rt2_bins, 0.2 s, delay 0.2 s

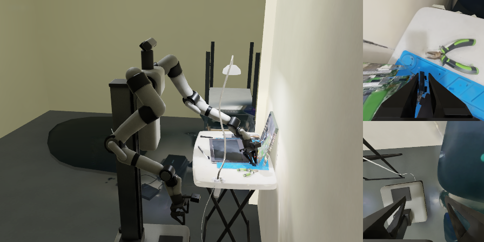R 232 -267 -90, 35 -5 -94, -13 -99 0, 89. L 605 103 29, 30 -44 -84, -90 -41 -11, 21. Base. Camera 306 -1558 876, -7 94 -34, 100 7 0

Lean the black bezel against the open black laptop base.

0 128 128 128 128 128 128 4 130 128 130 128 127 128 196 128 128 128
